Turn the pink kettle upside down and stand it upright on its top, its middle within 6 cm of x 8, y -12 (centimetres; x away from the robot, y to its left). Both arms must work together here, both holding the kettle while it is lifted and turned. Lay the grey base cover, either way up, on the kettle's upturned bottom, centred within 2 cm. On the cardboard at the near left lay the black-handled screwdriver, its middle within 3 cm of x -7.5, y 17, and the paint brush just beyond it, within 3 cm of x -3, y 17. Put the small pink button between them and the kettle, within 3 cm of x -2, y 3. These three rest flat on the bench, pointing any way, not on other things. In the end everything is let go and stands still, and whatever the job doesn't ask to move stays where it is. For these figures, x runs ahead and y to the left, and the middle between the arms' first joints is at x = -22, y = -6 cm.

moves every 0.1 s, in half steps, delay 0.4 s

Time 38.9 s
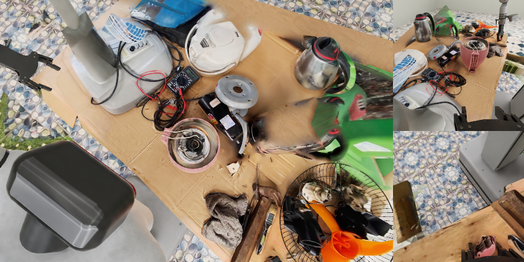C575 R563735197480598491457499590043e545623179 L404669332568571482474500403059e341595297

R449474535493510504490
R471484524497506503490
R468488524496506501490
R453486534494512502490
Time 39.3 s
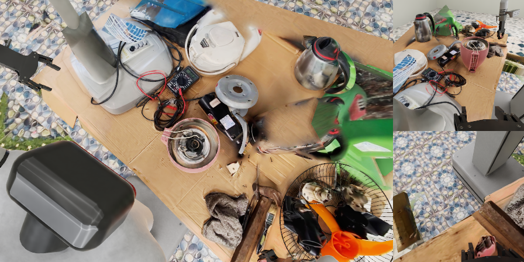C575 R554726203478597489465503594043e546618176 L404669332568571482474500403059e341595297

R445486546495510504490
R466492525497506503490
R463494528497506503490e497522513
R450494534494514502490e497528518
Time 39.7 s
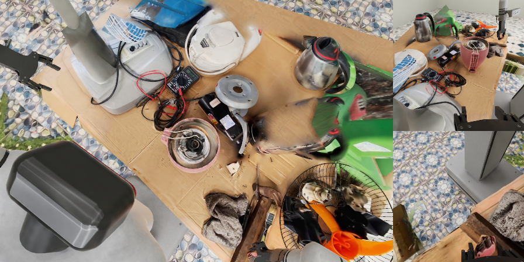C575 R546722209476596487473506596043e547618178 L404669332568571482474500403059e341595297

R437494550495514504490
R463496528497506503490
R462498529500506503490
R450498534496514501490
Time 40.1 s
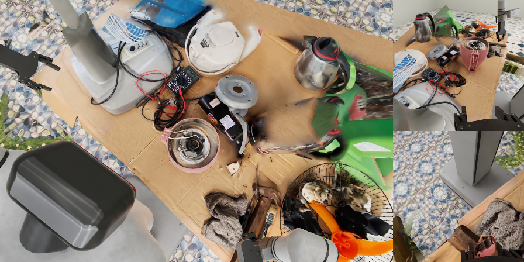C575 R537720216473595486481509598043e548621181 L404669332568571482474500403059e341595297

R438498544495514504490
R462498526498506504490
R459498526500508503490
R446498532496514501490
